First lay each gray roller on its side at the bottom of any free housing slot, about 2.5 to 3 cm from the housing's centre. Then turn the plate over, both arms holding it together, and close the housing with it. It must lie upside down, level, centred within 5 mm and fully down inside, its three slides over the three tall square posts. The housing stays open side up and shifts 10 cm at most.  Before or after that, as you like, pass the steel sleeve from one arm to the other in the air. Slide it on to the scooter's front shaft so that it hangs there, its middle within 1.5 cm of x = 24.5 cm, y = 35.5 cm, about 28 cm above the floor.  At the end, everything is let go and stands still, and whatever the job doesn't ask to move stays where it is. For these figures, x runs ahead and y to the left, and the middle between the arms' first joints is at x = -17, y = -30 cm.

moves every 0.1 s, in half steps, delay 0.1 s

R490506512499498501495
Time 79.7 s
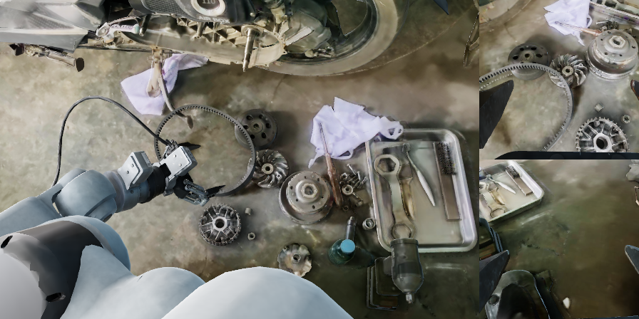C570 R614749228540557572587500451102e533659115 L488752339567561543554500416101e386665245

R478512523496498501495
R463518539493496501485
R454522550493496504487
R451522553493496504491
R451520553493496504488
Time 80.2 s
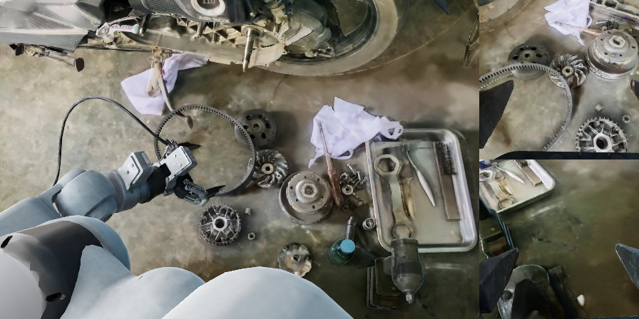C570 R606753235537562569588499453087e534663117 L488752339567561543554500416101e386665245

R448522553491494505490
R449522554491494505493
R466514539496496501500
R464514541496496501493
R457522542491496502493
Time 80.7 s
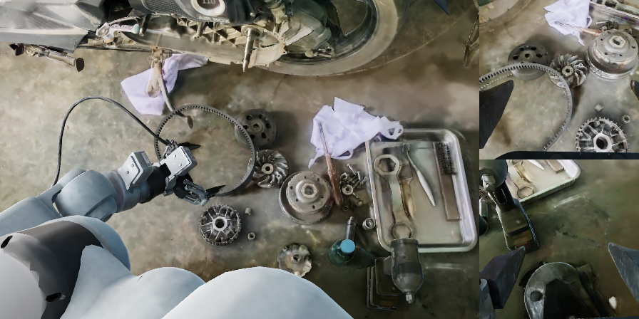C570 R595759246532568566590499457076e535671122 L488752339567561543554500416101e386665245

R448522553491496505495
R469512534
R469512534496496501493
R460520539491496502493
R456520543493496504494
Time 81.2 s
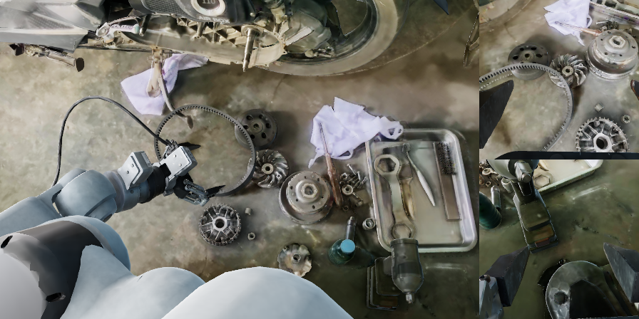C570 R586764255528573562592498460068e536678128 L488752339567561543554500416101e386665245

R458520543494496503492e517532531
R453524543491496502493e521534535
R456520538493494504495
R457520539493496504491
R456526543490496504492
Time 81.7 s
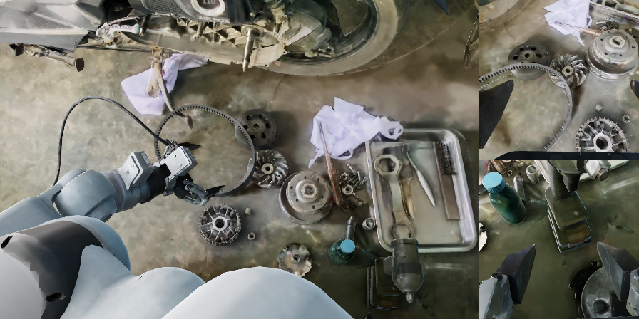C570 R575769265524578558593498464058e539687136 L488752339567561543554500416101e386665245

R456520540493496504495
R460520539493496501492e562524535
R454526539491494502493e618520544
R460520536490492501494
R460520536490494501492
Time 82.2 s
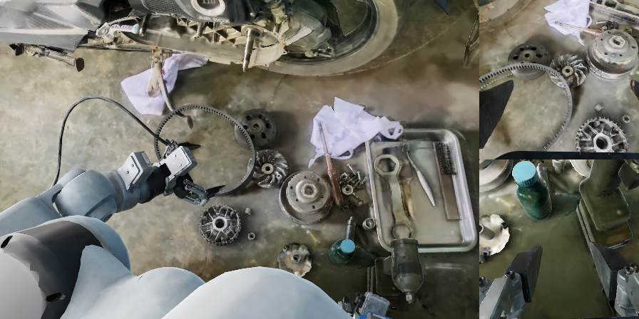C570 R563774275519583553594499467046e549694147 L488752339567561543554500416101e386665245

R451524542491494502493
R460522536493492501495
R460522536491494502500e552516569
R456526540490494501500e550516582
R461520538492494500500
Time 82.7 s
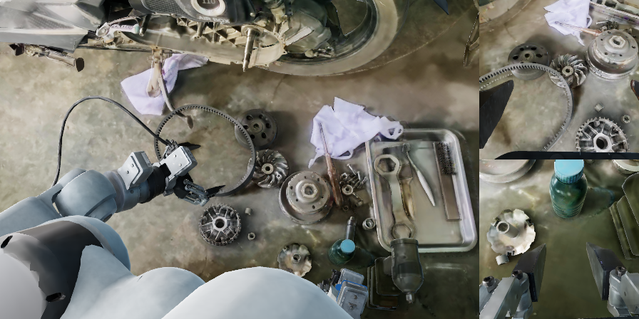C570 R551780285514588546596500472039e563699164 L488752339567561543554500416101e386665245

R460524536493494501500
R459528535491494502500
R462526532491496502500e521510570
R473524527492496500500e518506562
R479522522494496500500
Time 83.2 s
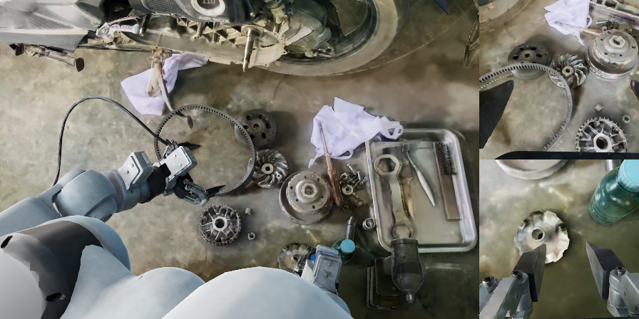C570 R542785293510591541597501475039e567702178 L488752339567561543554500416101e386665245

R481520518496498501500
R483518511496498501500e517498539
R484514512e528494542
R497510511497498497500
R497512506
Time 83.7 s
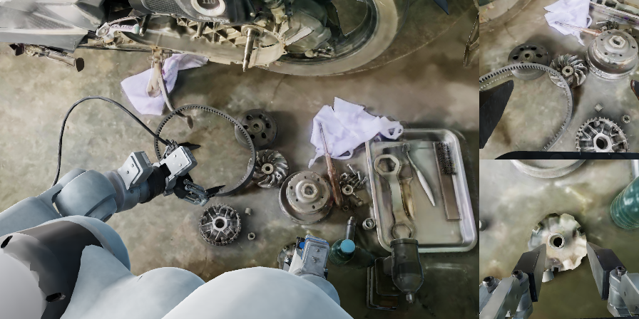C570 R537789297508592539597501477039e570702188 L488752339567561543554500416101e386665245

R491512505e523492531
R493512504497498500500e532486535
R498510507
R501508504
R497504500e516492518
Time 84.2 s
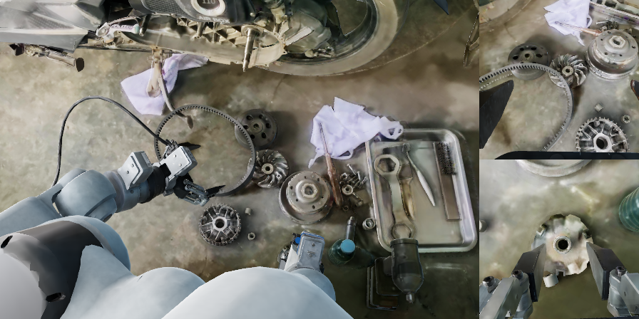C570 R535792299508593537598500478039e574701194 L488752339567561543554500416101e386665245

Re519490515
R507500502
R504502499
hold
hold
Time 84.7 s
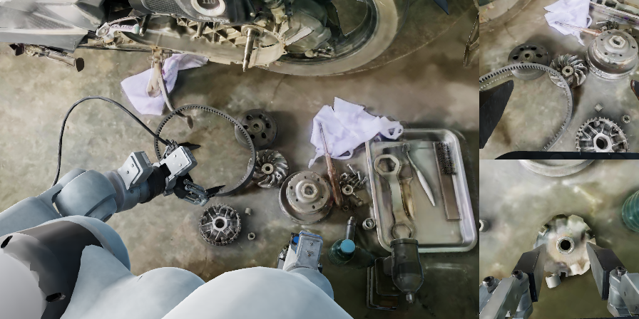C570 R535792299508593537598500478039e576700197 L488752339567561543554500416101e386665245

hold
R501516501
R501532504
R497540503e511492527
R496538501e516490532
R500528503
R496518501
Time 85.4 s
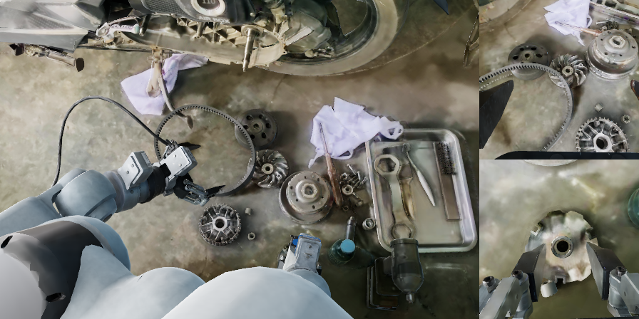C570 R536799299509593537597500477039e577699201 L488752339567561543554500416101e386665245

R496508501
R494502503e507496510
R494500503501500501462e508496509
R497498503500498500462
R496500501499498501473
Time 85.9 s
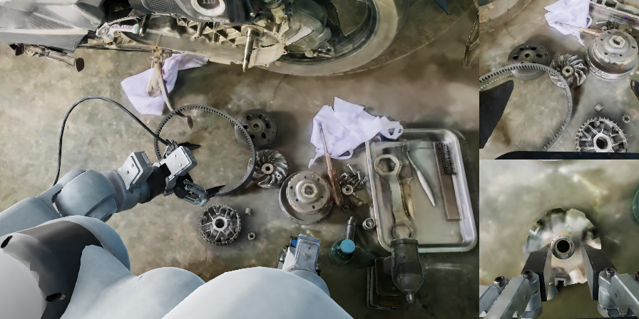C570 R536801299509593537597500478024e578698202 L488752339567561543554500416101e386665245

R497500503500500500482
R497498503501500501482
R496498501501500501482
R496486501
R494472503501500504490
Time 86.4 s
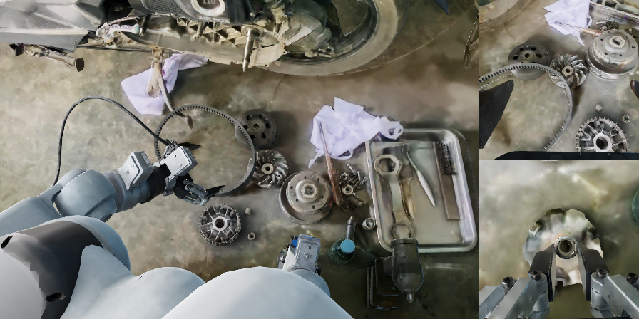C570 R536801299509593537597500478020e579698202 L488752339567561543554500416101e386665245

R493450507504500516490
R494436511507500523490e552470483
R492428518511502530490e561462477
R485428519512500537490
R482430516512500540490 L509496498500504497490
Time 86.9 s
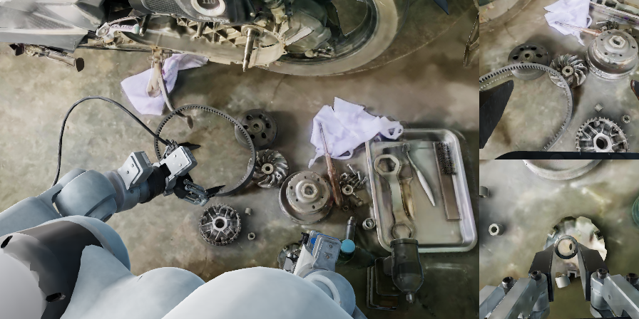C570 R533787300488590541595523477020e588692197 L488752339567561543554500416101e386665246

R489428518512502537490 L517492498502510493490
R486428518512502537490 L533484494502518485480
R487430515512502537490e539464475 L543482491501524480485
R489432515512502537490e538464479 L545478487502530479479
R491432514512500537490 L542474484504530478486
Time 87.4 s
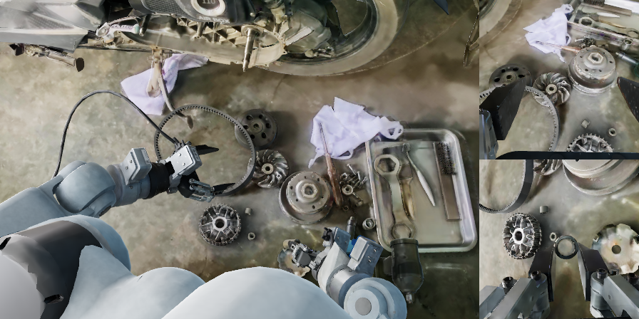C570 R530772303463579549583552479020e597685189 L496747337579552533540496409080e386666251

R488434514511500539490 L536472480503530476481
R492434515512502537490 L532472476503530476487
R494434514512502537490 L524470476503530476481
R492436512511502539490 L520470471503530476486
R492436512510502537490e513486496 L514468471504530478482
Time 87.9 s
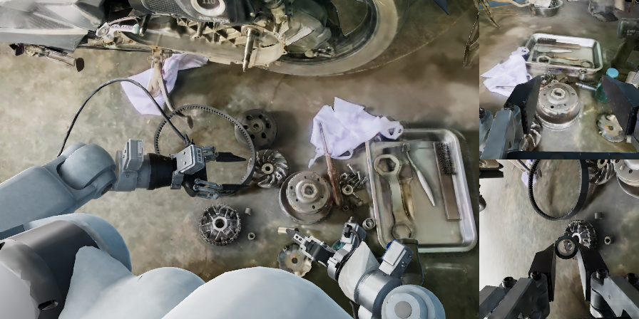C570 R526755306440556557560579485020e601680184 L506738330595531509512492401053e386669262

R492438512510502537490e511486501 L510468469504530478488
R494438511511502536490 L504466466503530476492
R492440510511502539490 L500468465503530476500
R491440508510502537490 L502472466504528478500
R492448510508502533490e502500511 L504478472504522483500
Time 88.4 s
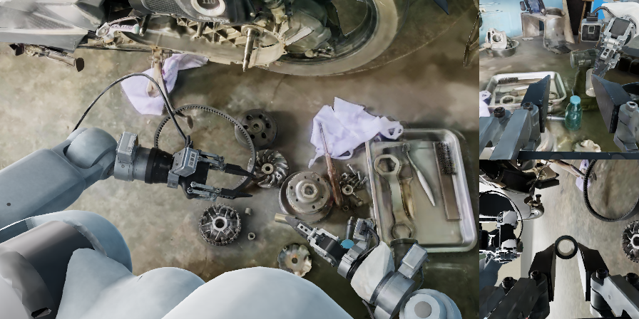C570 R524739309427528562530595492020e602679184 L508729320598510482483496402038e389673271

R492458510506500524490e506494516 L504486480502516487500
R494470505505500517490 L505492487502510493500
R494470505506500516490 L505496493500506497500
R493472504506500516490 L505496493500504497500
R494476503504500513490e508492515 L504496496
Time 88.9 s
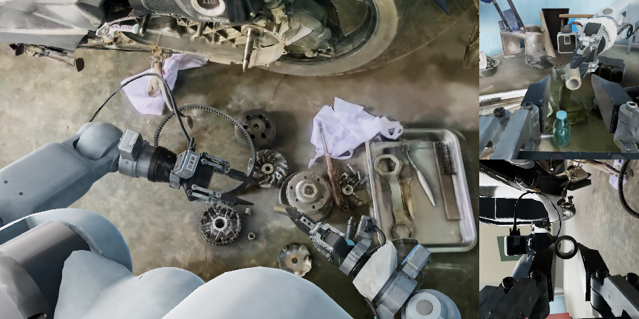C570 R523730310423511563512599497020e602679186 L509726316596502472472499404038e392676276

R497480503502500511490e513488518 L503498497500502497500
R496486501502500509490 L502498496
R497486503502500509490
R494480503504500510490
R494480503504500510490e508492515
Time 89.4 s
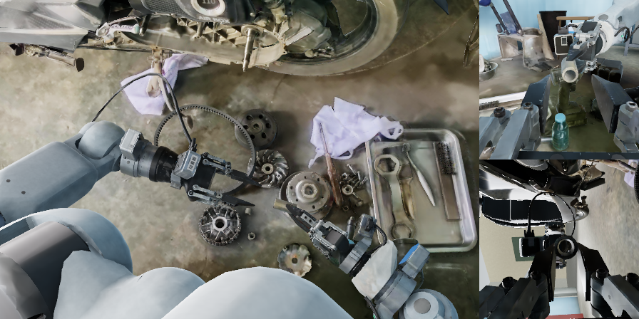C570 R522727311423504564504600499020e603678188 L510725315596501470470500404038e393677276

R496488501503500506490e509492513
R497494500
R497494500
R497494500
R499496501
R499496501
R497496500
R497494500
R497494500
R500496500
hold
R500496500
R497496500
R497496500
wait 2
L514502495
L527504491
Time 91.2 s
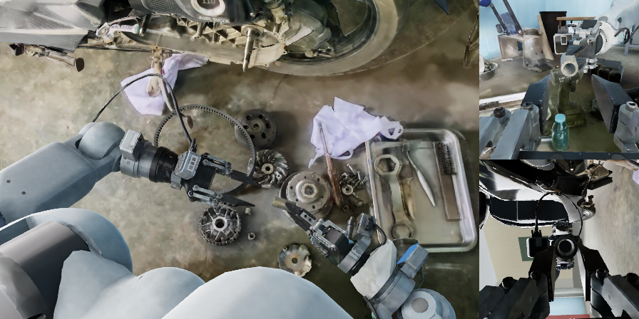C570 R522725311423500564501600500020e604677190 L510725315596501471471500404038e393677276

L542502486
Re511488512 L547500487
Re512486513 L545498487
L539496489
L527494494
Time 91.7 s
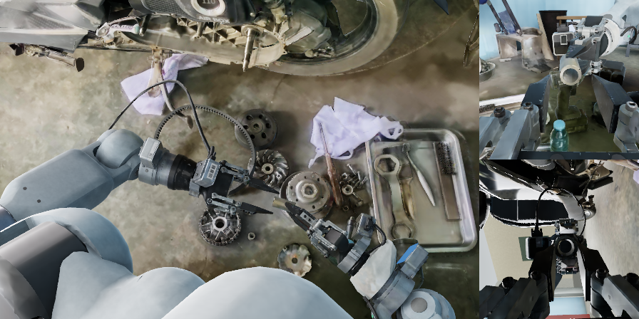C570 R522725311423500564501600500020e605676191 L519727312596501471471499404038e396681275

L517494495
L510498499
Re507492507 L506498500e509508495
Re507492507 L504498502500500497461e506508495
L501498501501500499461
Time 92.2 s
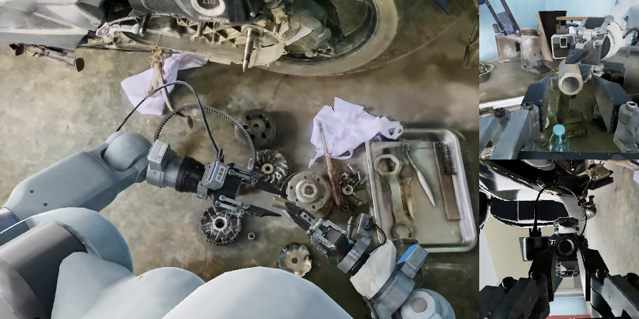C570 R522725311423500564500600500020e606675192 L522726311596500471471499404033e397682275

L500500503500500500472
L500500500500500500481
L500500500500500500481
L500500500500500500481
R501500501500500500524
R500500500500500500524
R500500500500500500520
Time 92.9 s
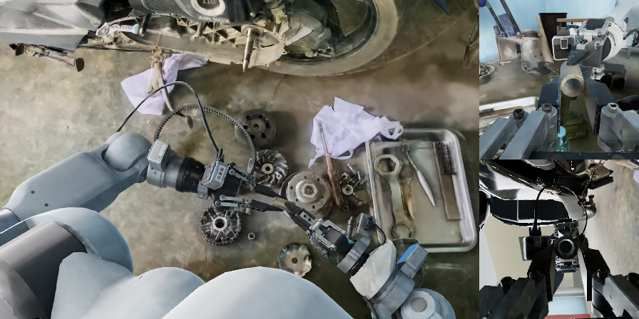C570 R522725311423500564500600500029e606675192 L522726311596499471471500404020e398683274

R501500499500500500506
hold
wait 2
R507502493 L493500507
R513502488 L484500512501498501490
R525508477497500494500 L470502533503488503490
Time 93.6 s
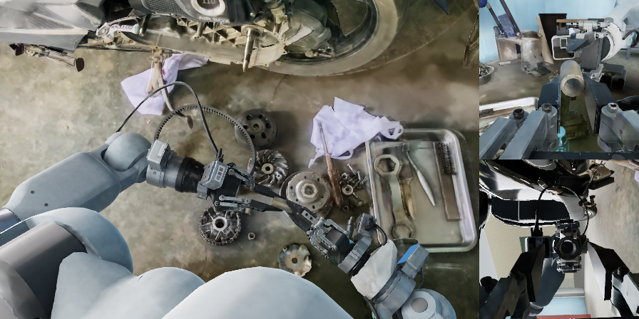C570 R523724311423500564500600501041e607674191 L521726311596499471471500404020e397682274

R531514469496500487500 L461502549504480504490
R531522469494500478505 L459502559505474506490
R525528471491500473505 L462502565505470506490e490492447
R514518479495500480500 L474500545504478504490e501504450
R514520479495500477500 L472500547503476506490
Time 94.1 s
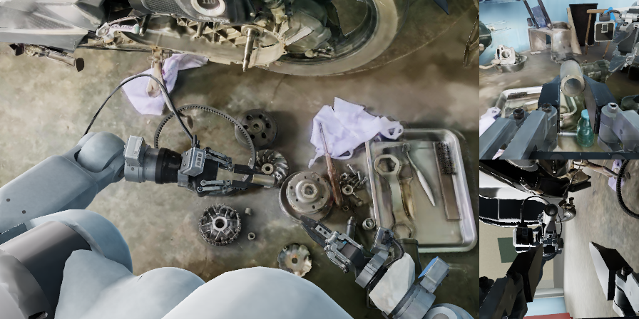C570 R530729305425513564514599497045e610668185 L512727324599504490490502401020e394679267

R515532475491500470500e518464484 L467500559505470506490
R515522481494500476500e516468488 L471502543504478504490
R512520481495498477505 L470500541504478504490
R517530477493500471505 L465500556505472506490e508502449
R517522480493502477500 L471502543503476506490e511506455
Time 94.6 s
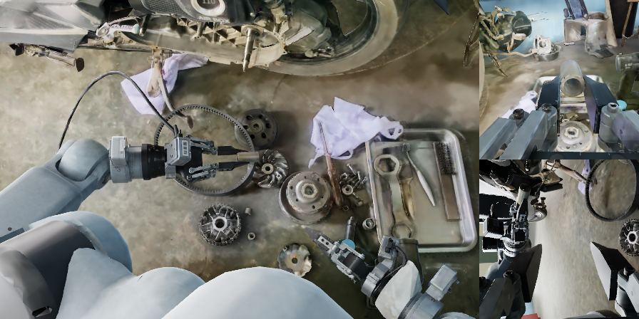C570 R534735300430532563536593492048e614661181 L504728336599509512512505401020e393678258

R511520479494500478500 L468498545504476504490
R517528477493500471500 L459498553505472506490
R515522481494500476500 L467500541504478504490
R512518481495500477500 L467502538504478504490
R519528477493500471505 L459502550505470506490
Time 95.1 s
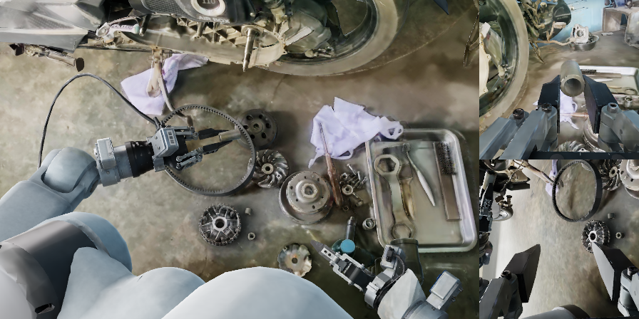C570 R538741295439550562555583487050e615657177 L496729347593512534533509406020e395678248

R517524480493500477505 L466502539503476506490
R514520482494500476505e498498486 L464498538504478504490
R519528477494502470500e496500484 L455498549505472506490
R514518479494502478500 L463502536504476504490
R514518479494500478500 L463500536504478504490
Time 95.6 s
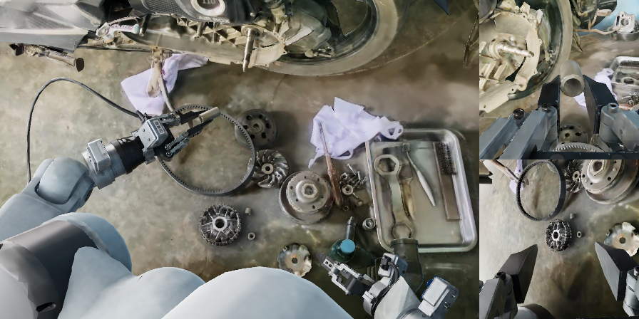C570 R543747291453566559572567482056e615655175 L485730358582515555553514416020e398679240

R521528475493500471500 L454500547505472506490
R515522481494500478500 L463498539504476504490
R512520481494500478505 L463498536504478504490e496494496
R521528478493500471505 L453498546505472506490e492492500
R511522479494500476500 L465502532503480506490
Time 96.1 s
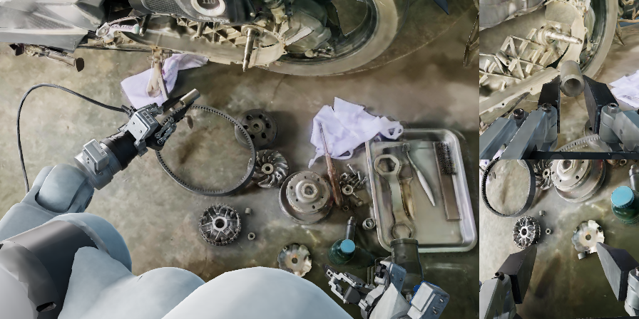C570 R549754285471578555586547478059e615655175 L472731370565517574572521433020e401680236

R512520481494500476500 L466502531504480504490
R517526477493500471500 L451502542505472506490
R511522479494500478500e491522502 L459500535504476504490e497498506
R510522478494502478500e489526502 L457500536504478504490e488494514
R519526477493502471500 L453502540504476507490
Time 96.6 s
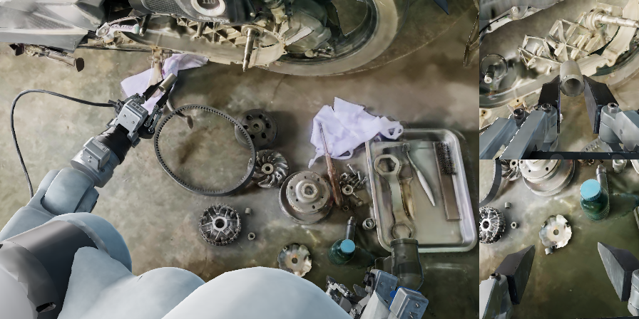C570 R553759281487585551593528476060e614658177 L463732378549517586582525448020e402681235

R511520482494500478500 L462504532503478506490
R509520481494500481500 L460502536503478503490
R519522480494500476500 L454502542504476504490e496508522
R511522479495500480500 L457502539504478504490e489502529
R505516485495500488500 L473506530503486503490
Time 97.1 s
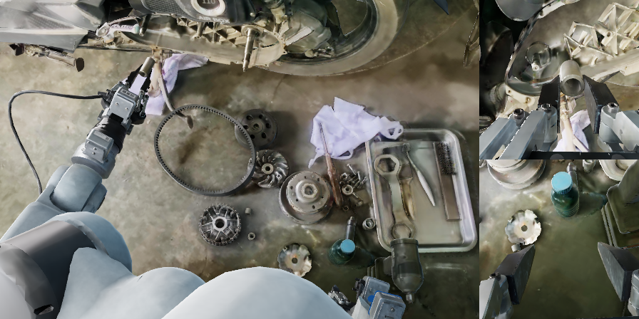C570 R557763277505588548597508475060e612663181 L451733387529516594589530467020e404683237

R508510490496502493500 L479506527503488503490
R507506493499502493500 L482502527503490503490
R505506493497500494500 L485502522501492501490e492500524
R505506493 L486502518501494501490e486496523
R506504497499500496500 L491502514500496503490
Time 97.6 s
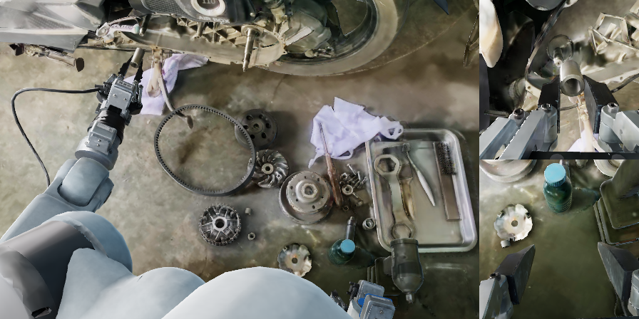C570 R557765275510588546597502475060e611666183 L446734393520514597592532476020e404685242

R506504497 L492504512
R504502496 L495500515501496501490
R504502496 L494498517
R503502497 L495500515501496501490e495500518
R506502497 L497500511e492498515
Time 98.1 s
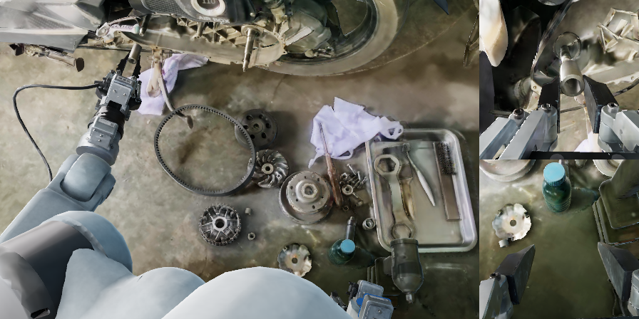C570 R558765275511588546597501475060e611666183 L444735396517514598592533479020e403685245

R506502497 L503500506
R503502497
R503502497
R506502497
R506502497
R503502497
R503500497
R506500497
R506502497
R503502497
R503502497
R504500499
R503500497
R503502497
R506502497
R504502499
R503500497
R503500497
R503502497
R504502499
R503502497
R503500497
R503500497
R503502497
R504502499 L500500506499502499490
R503502497 L501502510
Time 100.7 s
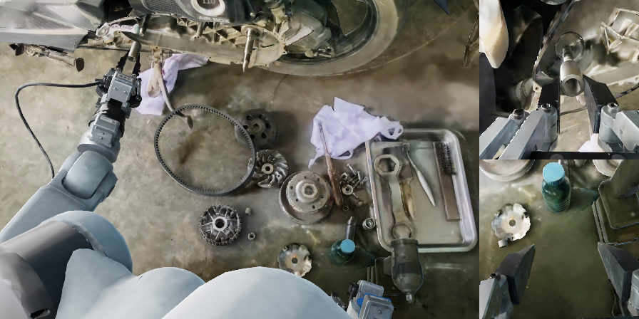C570 R558765275511588546597501475060e611666183 L444735397516514598592533480020e402685247

R503500497 L502504514499504501490
R503500497 L502506514497504500490
R503502497 L501504513
R504502499 L502502511497502500490
R503502497 L504504513
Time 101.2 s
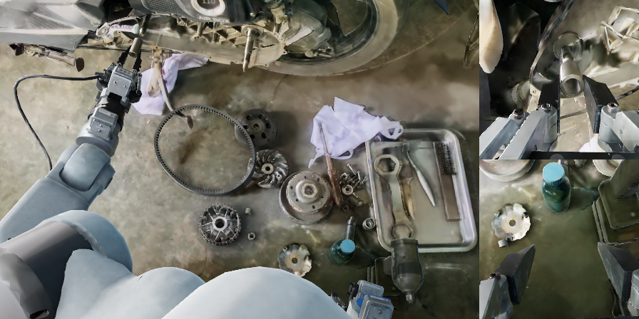C570 R558765275511588546597501475060e611666183 L445736400519516597592533477020e402685250

R503500497 L502502511
R503500497 L502502511
R503502497 L502504511
R504502499 L504502513
R503502497 L505504512
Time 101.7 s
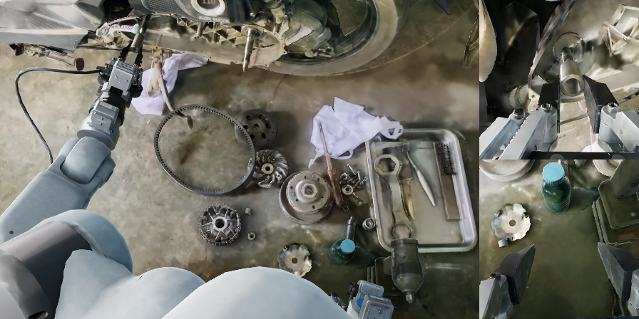C570 R558765275511588546597501475060e611666183 L445736403519516597591533476020e402686252

R503500497 L505504512
R503500497 L504504510
R503502497 L502504511
R504502499 L504504513
R503502497 L505502512
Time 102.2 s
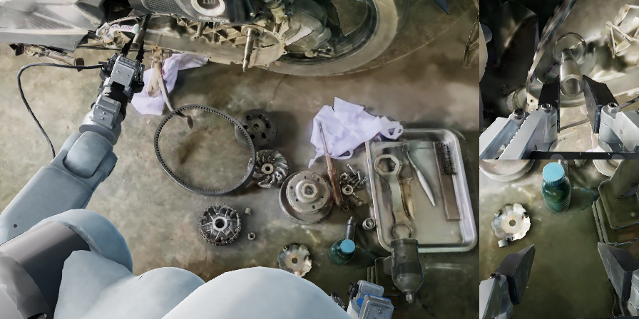C570 R558765275511588546597501475060e611666183 L445736406519516597591533476020e403687255

R503500497 L505502512
R503500497 L505504512
R503502497 L504504510
R504502499 L505504512
R503502497 L504504513
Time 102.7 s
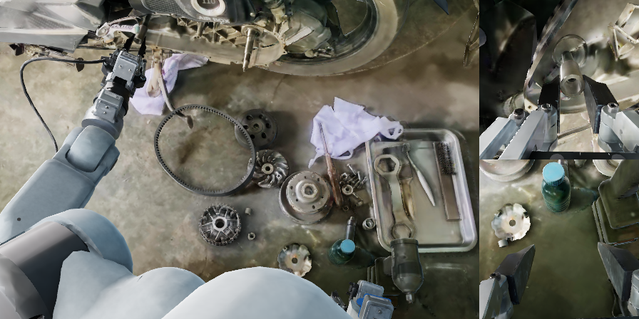C570 R558765275511588546597501475060e611666183 L446737409519516597591533476020e404688258

R503500497 L504502513
R503500497 L502504511
R503502497 L504504513
R504502499 L505502512
R503502497 L505502512
